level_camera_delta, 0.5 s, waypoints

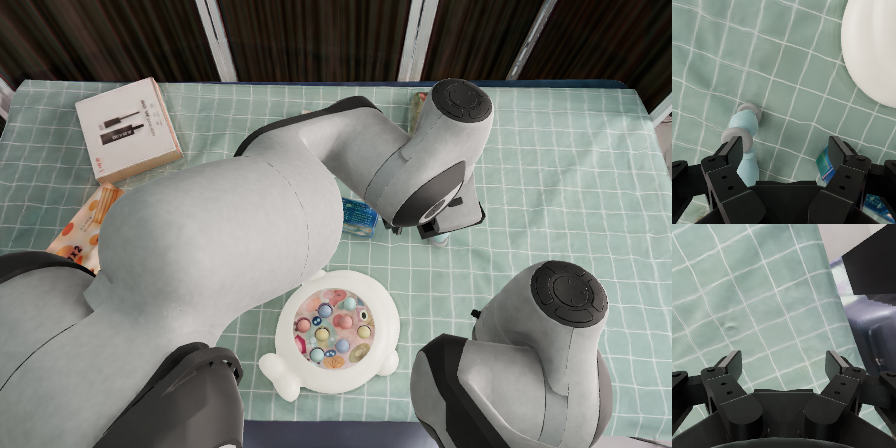R 223 757 112, 2 100 -3, -45 -1 -89, 75. L 148 756 337, 2 100 -1, -96 2 -27, 75. Camera 865, 0 91 40, 100 0 0

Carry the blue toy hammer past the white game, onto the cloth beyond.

R515497500502497501501 L531501510500503502501
